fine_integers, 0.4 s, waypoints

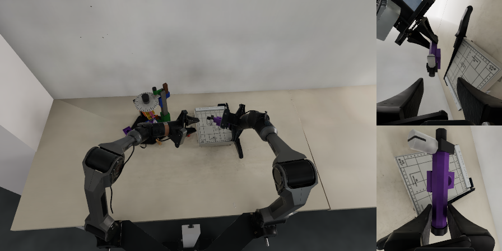R 396 -219 135, 47 22 -85, 86 -32 40, 22. L 386 -55 158, 29 -89 -35, -29 26 -92, 49. Camera -130 5 992, 53 -3 -85, -6 -100 0
39646,-21928,13550,23270,17612,8045,2155,38573,-5540,15828,-6442,24426,-17556,4915

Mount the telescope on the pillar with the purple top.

38644,-20767,12726,23040,18040,8470,0,38557,-5533,15800,-6416,24435,-17538,4888
